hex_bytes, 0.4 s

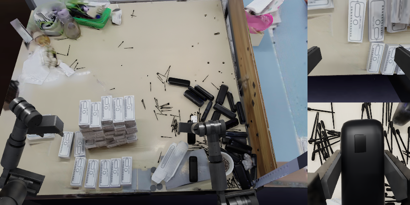R 169 1281 522, 0 91 40, 100 3 -7, 38. L -457 1123 428, 3 100 3, 100 -3 1, 80. Camera 1354, -1 89 46, 100 1 0

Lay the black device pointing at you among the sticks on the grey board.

4889FF5F67EB8097809D7800800800800800800000
